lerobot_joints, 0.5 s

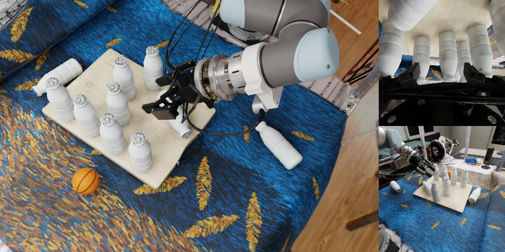R joints 19 -91 116 -116 -139 -89, 473 7 149, 26 -71 -65, 95 33 3, 76. Camera 783 312 765, -42 -27 -87, -62 79 6
{"j1.pos": 19.0, "j2.pos": -90.9, "j3.pos": 116.0, "j4.pos": -116.4, "j5.pos": -138.7, "j6.pos": -88.7, "grip.pos": 87}

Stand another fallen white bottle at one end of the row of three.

{"j1.pos": 19.3, "j2.pos": -75.4, "j3.pos": 91.6, "j4.pos": -79.2, "j5.pos": -127.0, "j6.pos": -48.1, "grip.pos": 87}
